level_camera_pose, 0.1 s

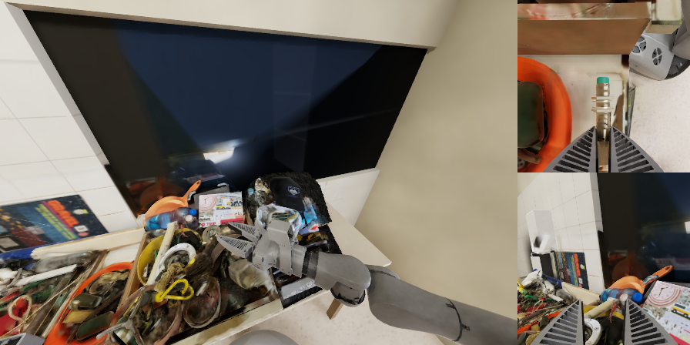R -102 398 310, -90 8 43, 43 10 90, 47. L -523 637 61, 16 99 6, 34 1 -94, 13. Base. Camera 711, 0 50 86, 100 0 0
R474599327410508543543510590047 L369659265516599506534501406013 B500500500

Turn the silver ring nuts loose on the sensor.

R474599327410508543543510589049 L370658265516598506534500406000
